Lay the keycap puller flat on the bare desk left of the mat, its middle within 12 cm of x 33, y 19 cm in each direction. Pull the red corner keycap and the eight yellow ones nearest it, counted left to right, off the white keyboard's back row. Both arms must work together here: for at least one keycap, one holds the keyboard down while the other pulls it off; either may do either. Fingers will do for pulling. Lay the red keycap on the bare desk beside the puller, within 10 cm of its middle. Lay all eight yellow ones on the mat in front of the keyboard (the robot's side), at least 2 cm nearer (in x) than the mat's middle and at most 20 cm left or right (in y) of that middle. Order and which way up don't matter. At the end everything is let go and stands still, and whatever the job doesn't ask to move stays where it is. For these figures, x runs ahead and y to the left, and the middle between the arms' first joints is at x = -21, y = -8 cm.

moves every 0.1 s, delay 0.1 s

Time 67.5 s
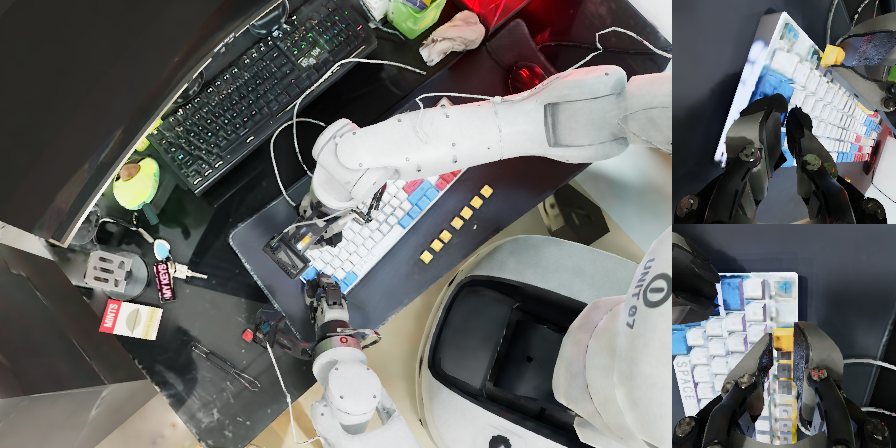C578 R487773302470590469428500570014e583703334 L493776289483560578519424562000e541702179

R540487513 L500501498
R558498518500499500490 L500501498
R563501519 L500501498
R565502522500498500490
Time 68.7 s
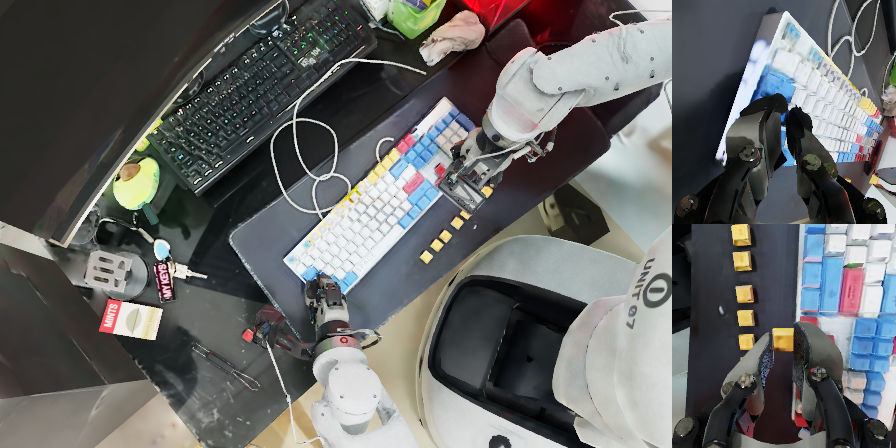C578 R557768327469589467426499567014e647693365 L493776288483561578519424563000e541702179

R557524517
R537531509
R517535504
R504523498
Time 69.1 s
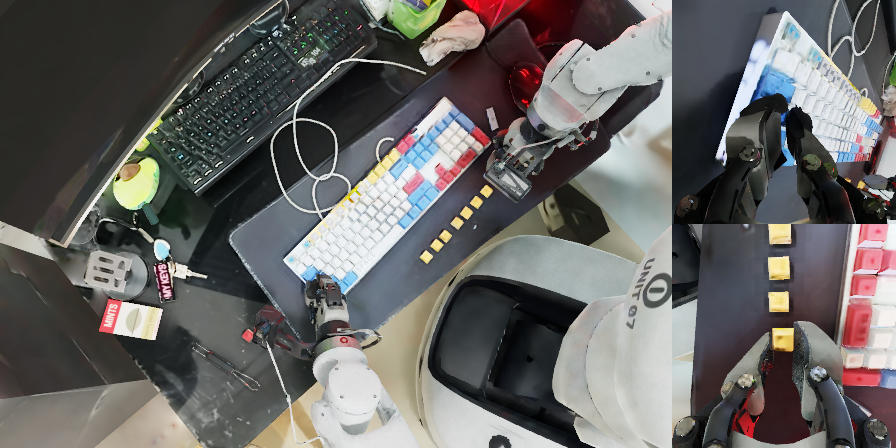C578 R571778332470590468425499566014e656682369 L493776288483561578519424563000e541702179

R501512498
R499504499
hold
R502501499
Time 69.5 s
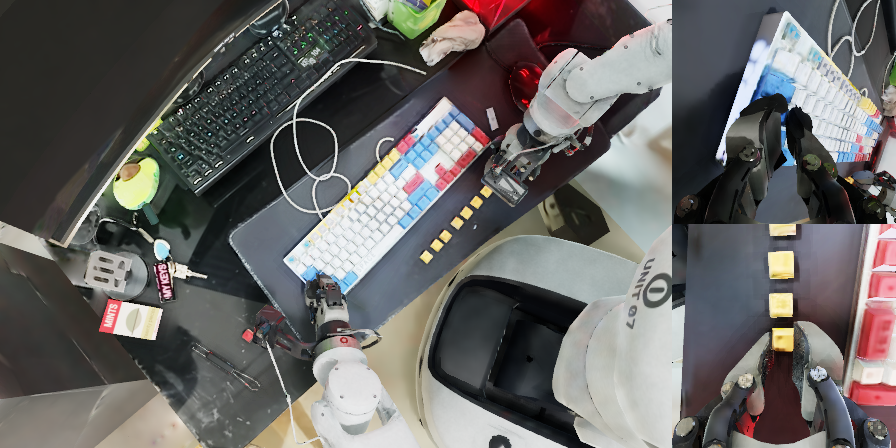C578 R571782332470590467425499567014e656686367 L493776288483561578519424563000e541701178

R502501499
R502501499
R502501500
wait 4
R501500499500500500514 L501487497499500500524
R501500499500500500510 L502472495499500500524
R501489500500500500507 L507457484502500500518
R497476502 L512450472503500501500
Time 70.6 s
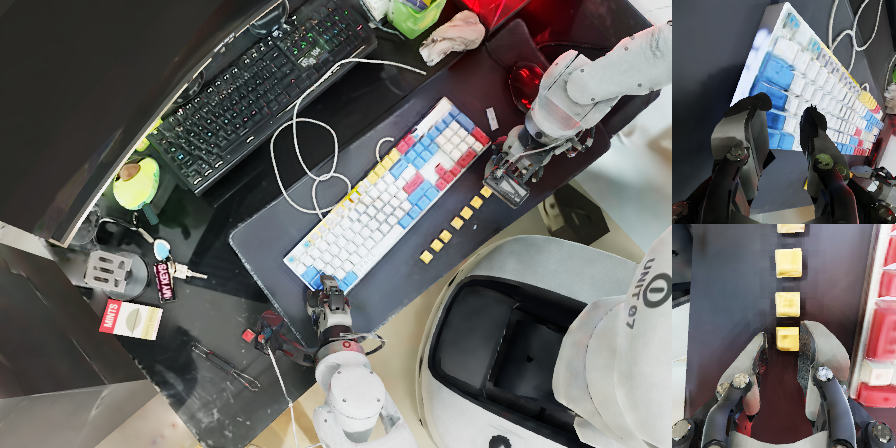C578 R573782332471590467425500566023e656684368 L495770284484563576517426565022e541699173

R499461505 L513460469
R503453507 L512468476
R510454515 L506481490
R516458520 L500490500
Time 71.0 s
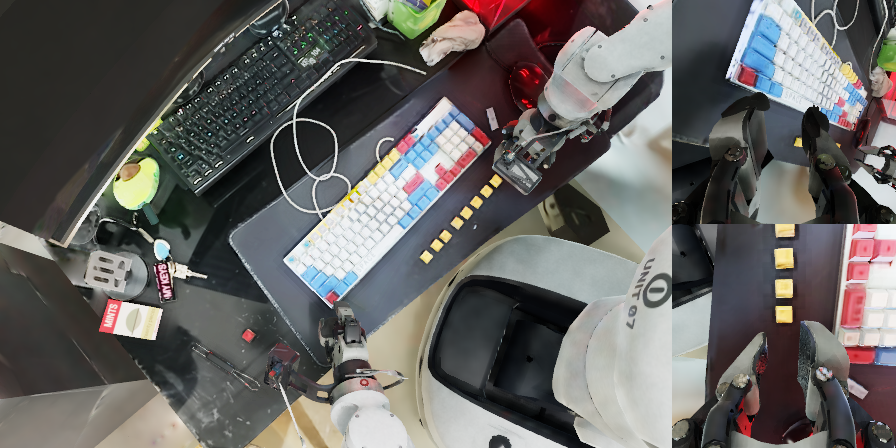C578 R574767334470590467426500568023e654668375 L500758272484563576517426565024e544691159

R518469521 L498492505
R519477518502497498500e461426504 L497492505
R510488510 L497493504
R501495503 L498495503
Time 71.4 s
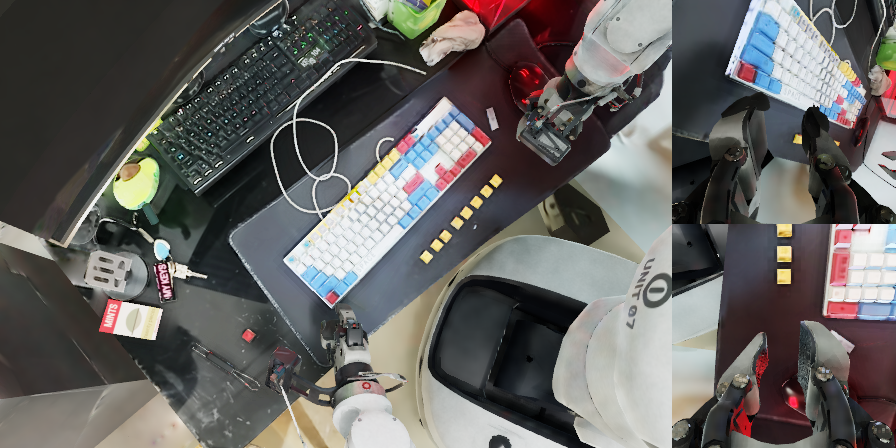C578 R580756342471590467425500567023e640636382 L501757272483562576518426565024e544690158

R497498498 L499496503
R497498498 L499497502
R497498498 L499498501
R497498498
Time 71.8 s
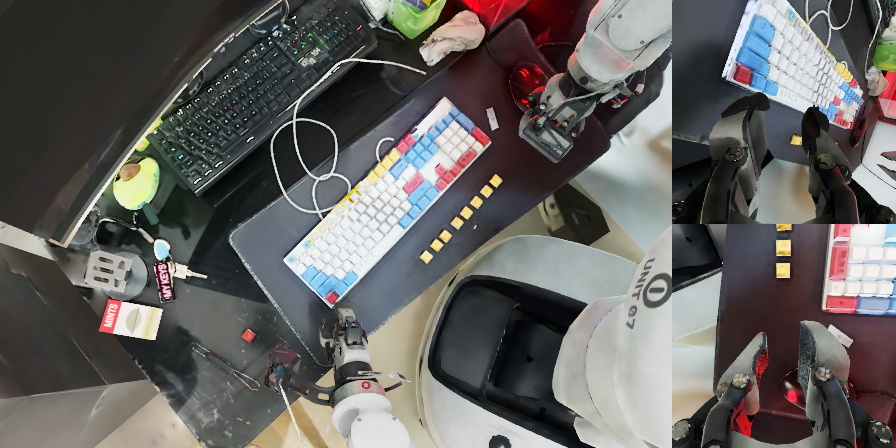C578 R580756342471590468425500566023e639634382 L500756273483562577518425564024e544690158

R498498499
R498499499
hold
hold
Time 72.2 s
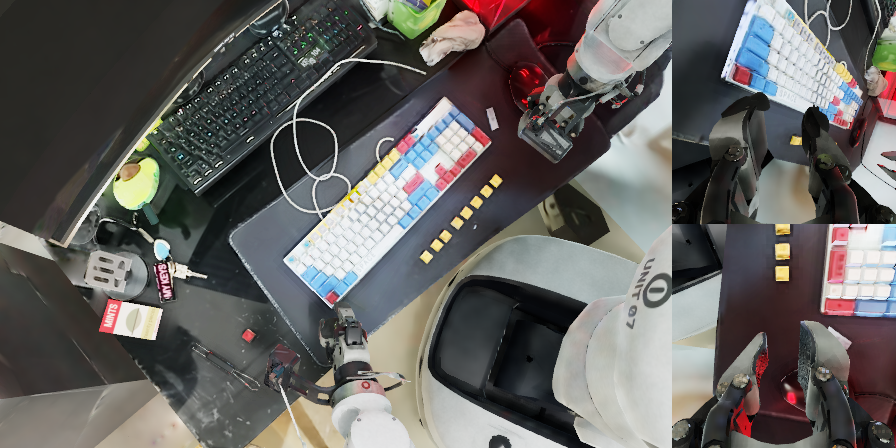C578 R580755342471590468425499566023e639634382 L500756273483562577518425564024e544690158

hold
hold
hold
hold
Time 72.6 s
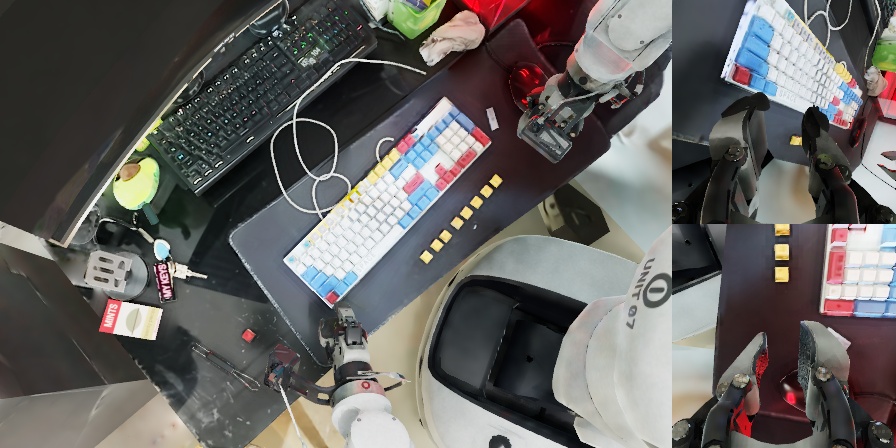C578 R579755342471590468425499566023e639634382 L500756273483561577518425564024e544690158

hold
hold
hold
hold
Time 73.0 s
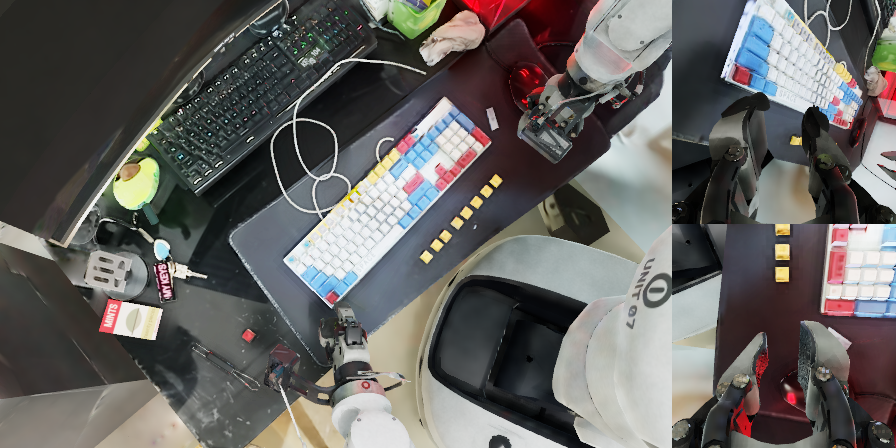C578 R580755342471590468425500566023e639634382 L500756273483561577518425564024e544690158

hold
hold
hold
hold
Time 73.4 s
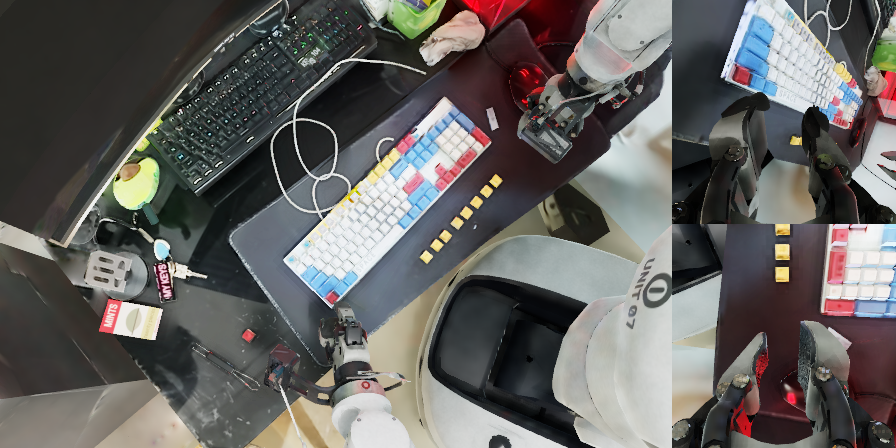C578 R580755342471590468425500566023e639634382 L500756273483561577518425564024e544690158

done
